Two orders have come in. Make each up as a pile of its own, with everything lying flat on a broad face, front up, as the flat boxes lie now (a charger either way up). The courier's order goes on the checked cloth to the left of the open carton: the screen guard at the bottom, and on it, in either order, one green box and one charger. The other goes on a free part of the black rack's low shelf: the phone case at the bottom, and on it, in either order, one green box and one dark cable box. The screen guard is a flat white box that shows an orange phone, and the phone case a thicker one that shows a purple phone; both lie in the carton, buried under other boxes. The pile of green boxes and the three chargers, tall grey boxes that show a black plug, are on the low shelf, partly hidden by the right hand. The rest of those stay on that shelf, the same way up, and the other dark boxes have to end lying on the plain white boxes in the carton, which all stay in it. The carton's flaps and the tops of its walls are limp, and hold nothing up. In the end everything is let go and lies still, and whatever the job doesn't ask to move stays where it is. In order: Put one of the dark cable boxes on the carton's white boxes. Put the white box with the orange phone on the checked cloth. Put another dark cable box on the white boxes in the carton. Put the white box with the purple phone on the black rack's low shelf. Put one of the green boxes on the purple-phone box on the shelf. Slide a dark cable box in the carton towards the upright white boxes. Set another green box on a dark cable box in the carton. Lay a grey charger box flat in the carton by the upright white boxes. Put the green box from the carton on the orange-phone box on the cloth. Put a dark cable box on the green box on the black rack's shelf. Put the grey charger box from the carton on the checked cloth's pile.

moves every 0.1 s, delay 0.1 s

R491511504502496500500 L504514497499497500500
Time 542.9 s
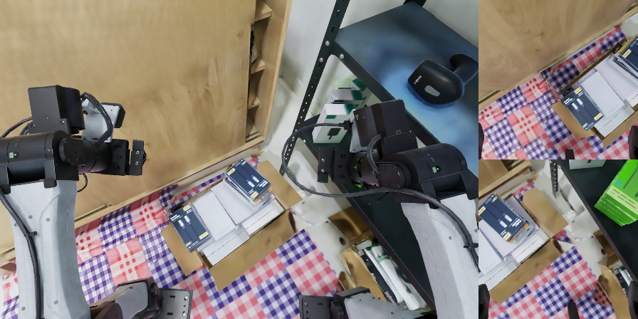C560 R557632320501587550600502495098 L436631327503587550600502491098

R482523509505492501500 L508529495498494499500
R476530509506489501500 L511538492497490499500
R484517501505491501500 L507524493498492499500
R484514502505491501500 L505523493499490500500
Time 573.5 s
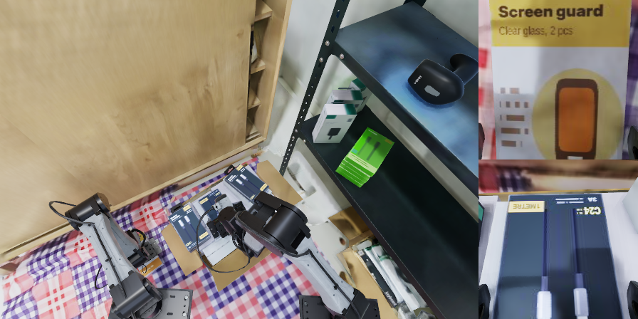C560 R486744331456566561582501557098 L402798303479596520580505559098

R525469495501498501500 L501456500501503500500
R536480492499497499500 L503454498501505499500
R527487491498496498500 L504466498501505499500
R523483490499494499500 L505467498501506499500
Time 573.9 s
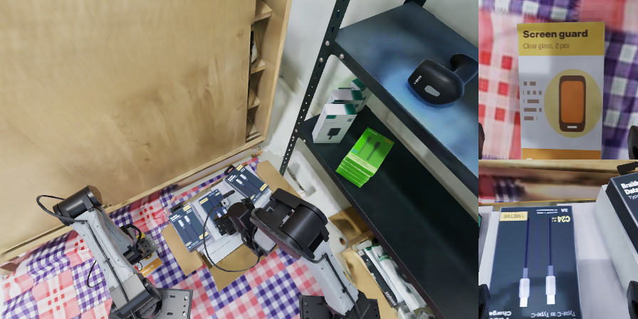C560 R494736331457566562583501556098 L402785304479595521581505558098

R523480489499493501500 L507464495500506498500
R530480489499493500500 L507457494500506497500
R522484491499494501500 L503467498501505498500
R521485489499493501500 L504467499501505499500
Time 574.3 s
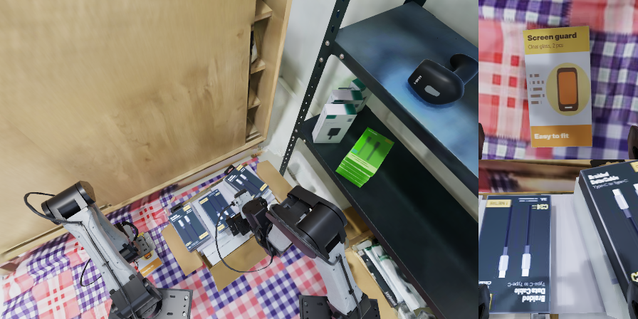C560 R505731330457567561582500558098 L403771304481595523584504554098

R524486487499492501500 L509464496500506498500
R531486486499492500500 L511457496501507498500
R521488488499493500500 L506467500502506499500
R521489487499492501500 L511470503502505499500
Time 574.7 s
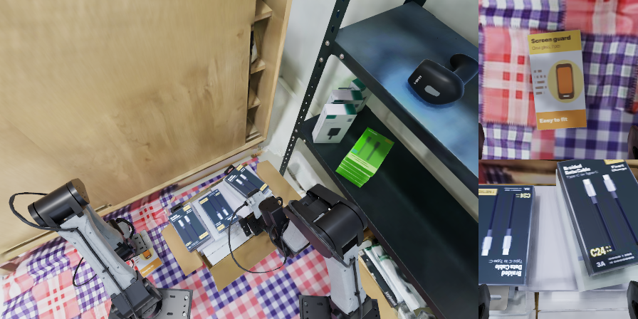C560 R513728329456567559580500560098 L404761303482596523586504551098

R525491486499492501500 L519469502500504498500
R533492485498492500500 L523462503501503498500
R520492486499492501500 L515472505
R514493486499492501500 L516477510
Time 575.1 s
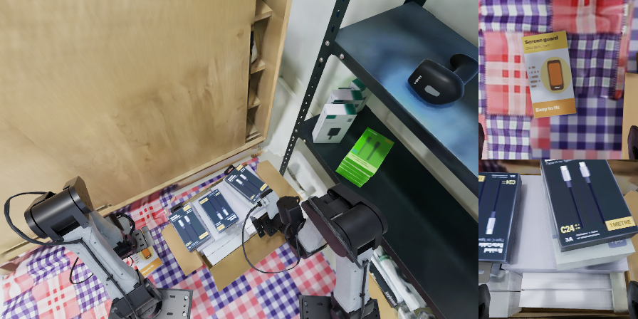C560 R524726328455568558579500561098 L409750304485596524588502547098

R514496484498492501500 L524480512501498499500
R520496484498493501500 L528476518502497500500
R515496485498493501500 L518481514502495501500
R508497486498493501500 L520484512501492501500
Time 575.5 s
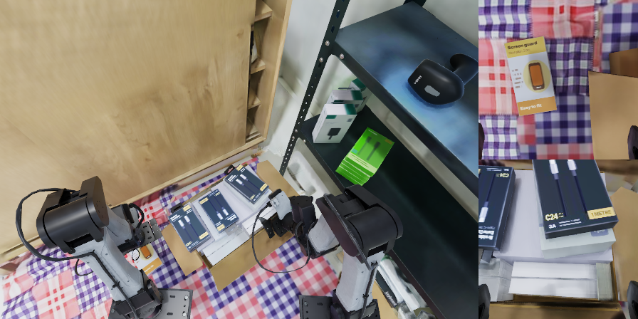C560 R530725327453568557577500564098 L418742309487596527590500544098

R504498488499493501500 L525486512500491501500
R505499489498494501500 L529484518501491501500
R504499488498495501500 L518486518503491502500
R501498488498495501500 L518485521504490502500
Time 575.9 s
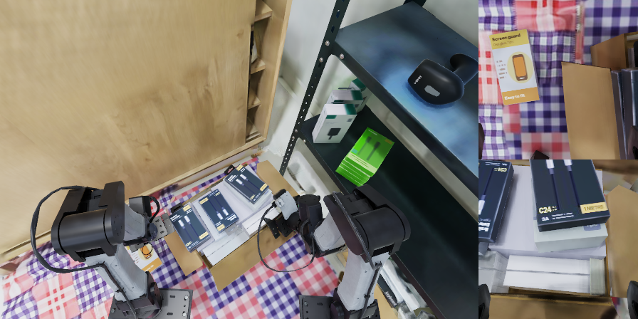C560 R534725327452568555575500566098 L428738312488596524589500546098

R498498488498496502500 L523484520502490502500
R498498489498496502500 L529482523503491502500
R498498489498497502500 L519484522505491502500
R498498489498497502500 L520486521504490502500
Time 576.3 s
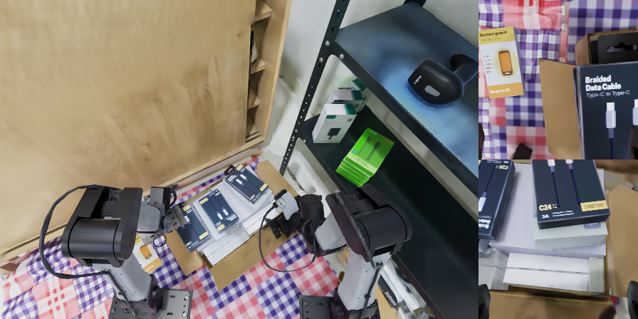C560 R534725327451568554574500567098 L438734317486596522587501549098

R498498489498497501500 L524486520502491502500
R498498489498498501500 L532484524502491502500
R498498489498498501500 L532484527503491502500
R498498489498498501500 L532486527503490502500
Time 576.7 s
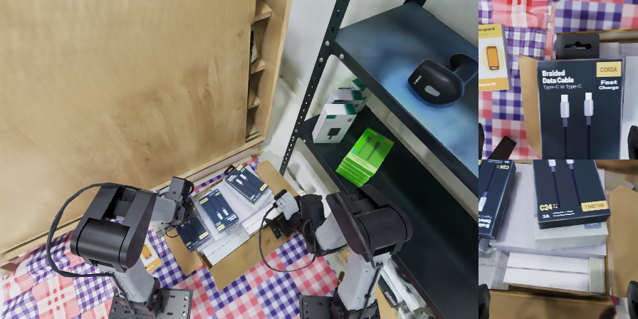C560 R534725327451568554574500567098 L449730322485597521585502553098

R498498489498498502500 L531489525503490502500
R498498489498498501500 L521494517502492502500
R498498489498498501500 L521495517502492502500
R498498489498498501500 L523496518500493503500
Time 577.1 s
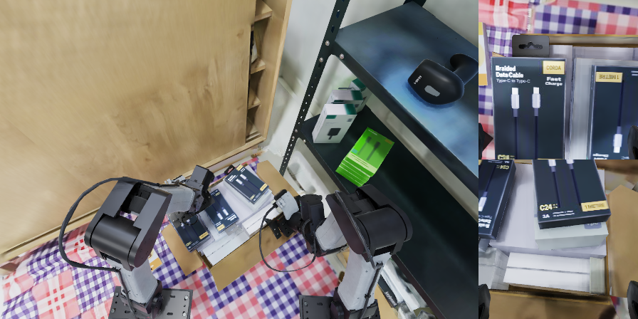C560 R534725327451568554574500567098 L460726329484596522581501558098

R498498489498498502500 L531496524501493502500
R498498489498498501500 L523497520502494502500
R498499491498498501500 L523498520502494502500
R498498492 L524500520501494503500
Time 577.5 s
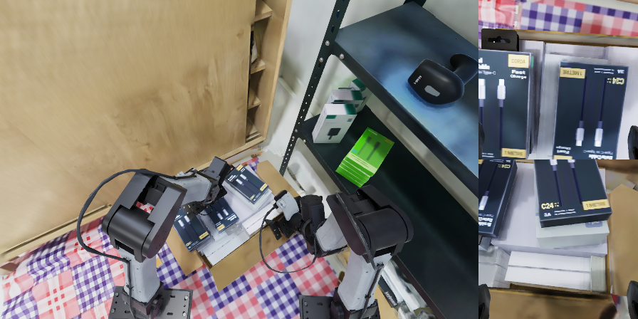C560 R534725326451568554574500567098 L470724335482596520578501562098

R498499492 L531500525501494503500
R498499492 L523500520501495502500
R498499492 L523502520502495502500
R498499492 L525504522501494503500
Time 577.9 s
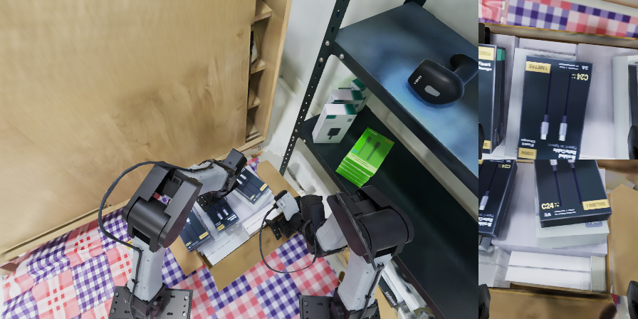C560 R534725326451568554574500567098 L479723341482596520576501565098

R498499492 L531506525501495503500
R498499492 L524505520501496502500
R498499492 L522505520501495502500
R498499494 L524505522501495503500
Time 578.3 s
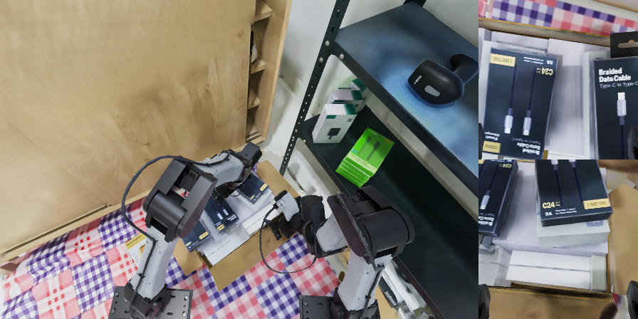C560 R534725325450568553574501568098 L489723347480596519573502568098

R498500496 L531508526501495502500
R499500498 L524508518501496502500
R499500498 L524507519501496502500
L523507519501496503500
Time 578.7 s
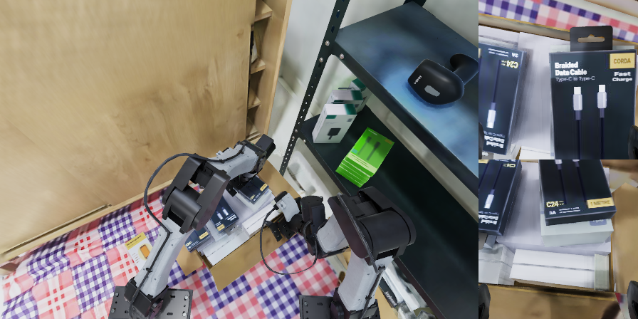C560 R534725324450568553573501568098 L499723354480596518571502571098

L526508522502496502500
L522509518501496502500
L514509512501497502500
L507514507501498503500
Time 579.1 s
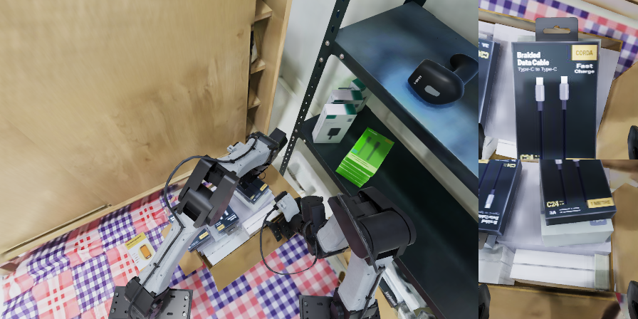C560 R534725324450568553573502568098 L508724360479596518568501573098

L503518502500500503500
L501521500499500504500
L499521498498501504500
L500518499499501504500
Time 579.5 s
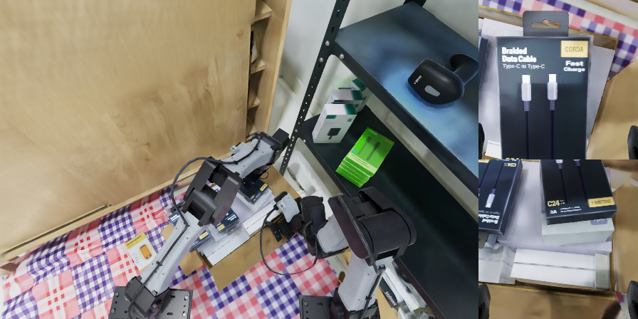C560 R534725324449569552573502568098 L510727361479596517567502574098

L500516499499501504500
L501516499500501503500
L501517499500501503500
L499515499499501504500
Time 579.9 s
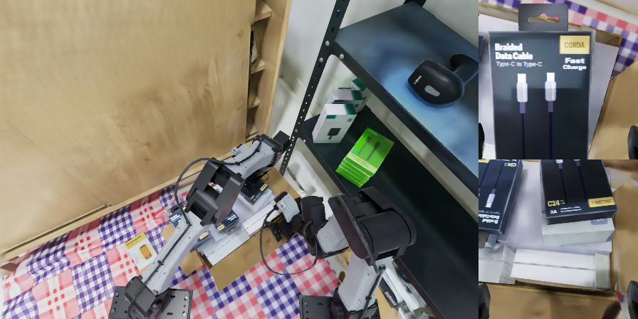C560 R534725324449569552573502568098 L510729361478596517568502574098

L498514499499501504500
L498511499500500503500
L498508500
L497508499500500503500
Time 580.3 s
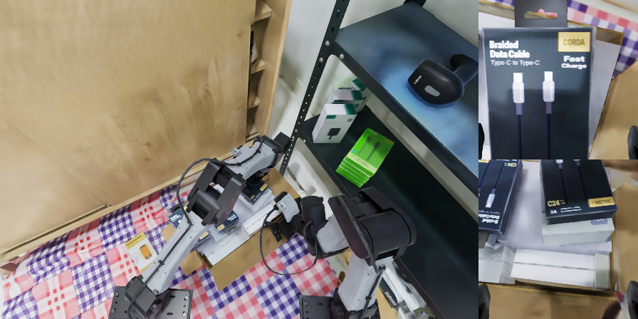C560 R534725324449569552573502568098 L511731361478596517568503574098

L497508499500501503500
L497508499500501503500
L497508499500501503500
L497508499500501503500
L497508499500501503500
L497508498500500503500
L497507498
L498506498
L499504499
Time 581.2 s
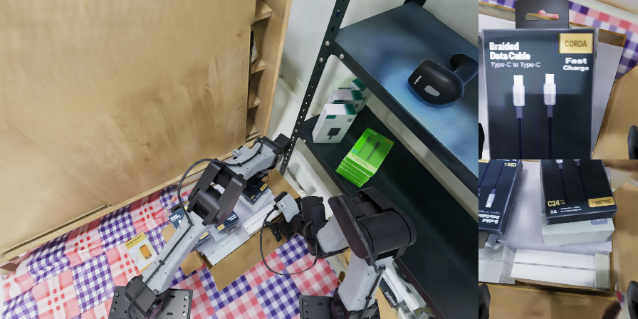C560 R534725324449569552573502568098 L510732361476596517568504573098

L499503499
L499503499
L499503499
L499503499
L499503499
L499503499
L499503499
L499503499
L499503499
L496508495497500502500
L494513492496500503500
L495511493496500503500
L495510494497501503500
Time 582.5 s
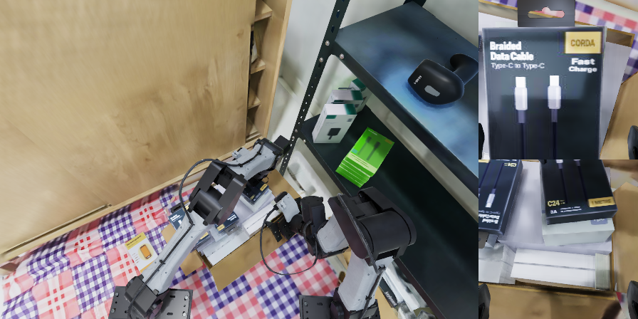C560 R534725324449569552573502568098 L509735360475595515568506573098

L496508495497501502500
L498506497
L497507496
L497507496498500501500
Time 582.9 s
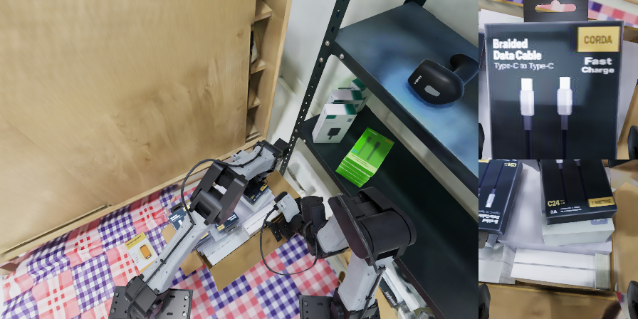C560 R534725324449569552573502568098 L508737359473595513568509573098

L496508495497500502500
L497510495498500502500
L498511497
L499505498
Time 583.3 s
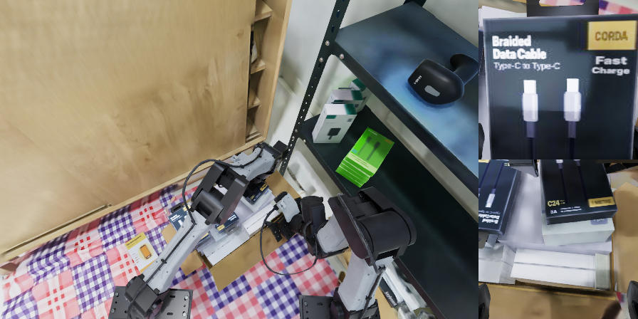C560 R534725324449569552573502568098 L507740358471595512568511573098

L499502499
L499502499
L499502499
L499502499
L499502499
L499502499
L499502499
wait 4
L500500499499500500464
L500500499499500500464
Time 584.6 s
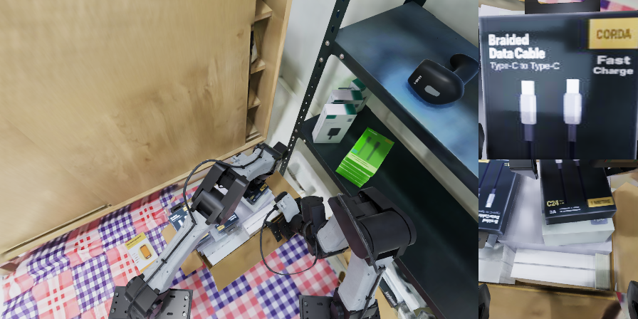C560 R534725324449569552573502568098 L507741358471595512568512573093

L500500499499500500474
L500500500499500500475
L500500500500500500475
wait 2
L499500501
L502486506501500499490
L506473511503500497490
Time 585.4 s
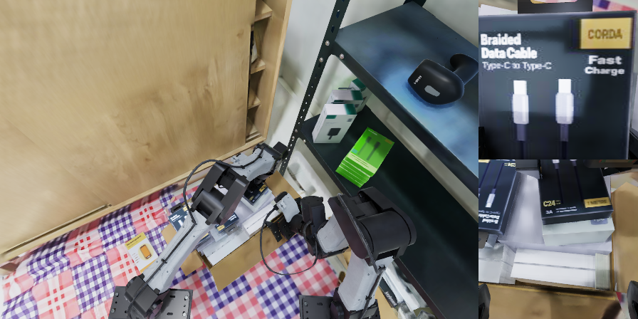C560 R534725324449569552573502568098 L507741358471595511567512573088

L510463516505500495490
L507458515505499496490
L502453512503499497490
L491455503505501496490
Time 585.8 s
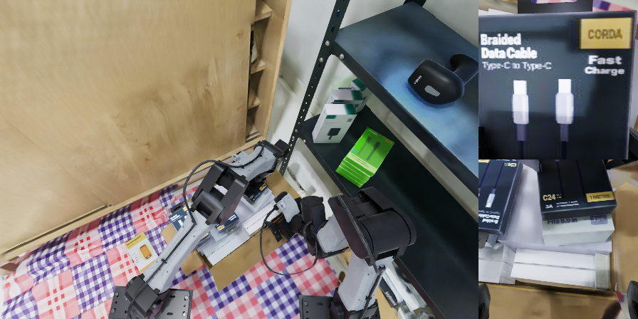C560 R534725324449569552573502568098 L507737357470595510567514573088

L484457497507503494490
L476459488506504495490
L470464486504505497490
L465471484503505498490
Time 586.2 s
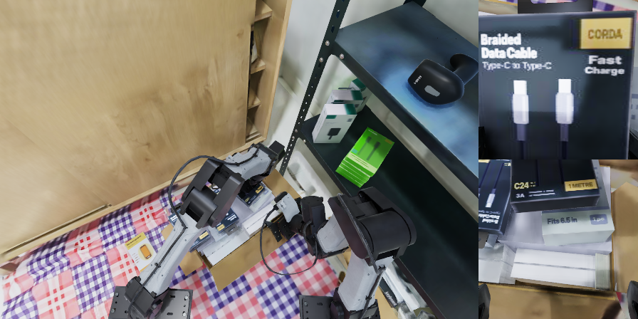C560 R534725324449569552573502568098 L502731352472595513570510571088

L464475484502505498490
L465477483503505498490
L466477484504506498490
L467478483503506498490
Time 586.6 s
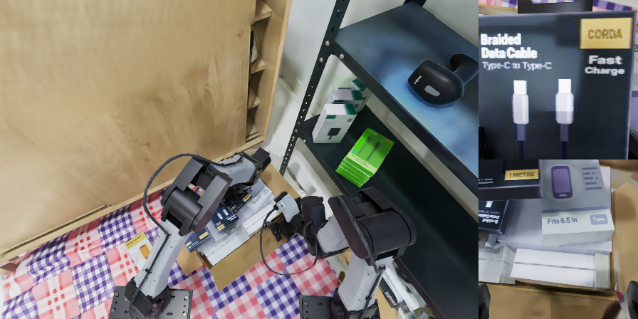C560 R534725324449569552573502568098 L491729344474595514573510568088

R499501501 L466481483503506498490
R497502502 L465483483503506498490
R496503503500499500500 L465486482503506498490
R486503513502499501500 L466488482503506498490
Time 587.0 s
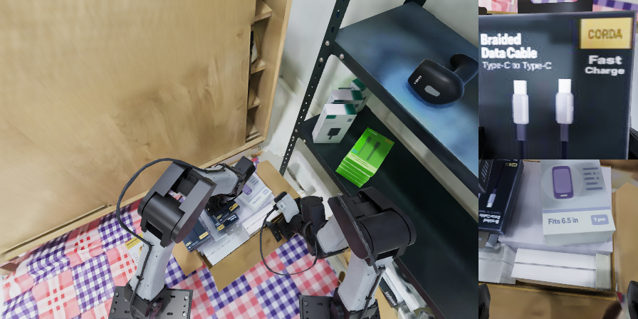C560 R533725324449569552573502569098 L480728336475595516577509564088

R477503524503499501500 L466490481503506498490
R472504531504500501500 L468492481502506499490
R472505535505502501500 L471493483502506499490
R473507535504503500500 L474493485502506498490
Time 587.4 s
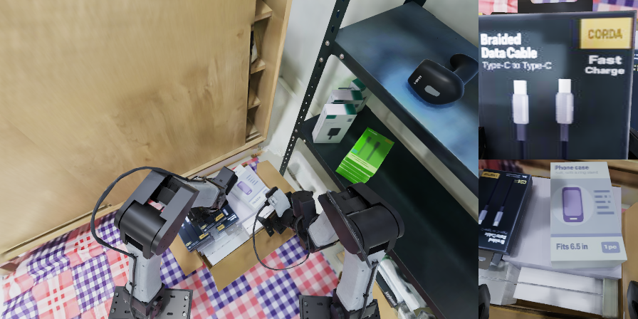C560 R524725331445565552569500572098 L467729327476595518580509559088

R476508533503504500500 L477493488502506498490
R476507534504504500500 L484494492502505498490
R475510533503504500500 L490495495502505498490
R476511531503504499500 L494496498501504497490
